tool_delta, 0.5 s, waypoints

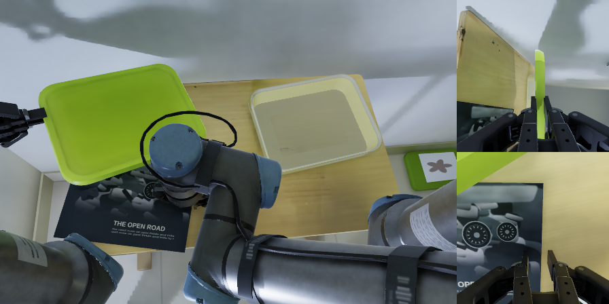R -51 723 183, 0 100 0, 99 0 -10, 28. L -345 583 321, 86 26 44, 23 -97 11, 11. Camera 753, 5 92 40, 100 -5 0

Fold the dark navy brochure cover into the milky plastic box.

R497501517500500501499 L500500500500500500489
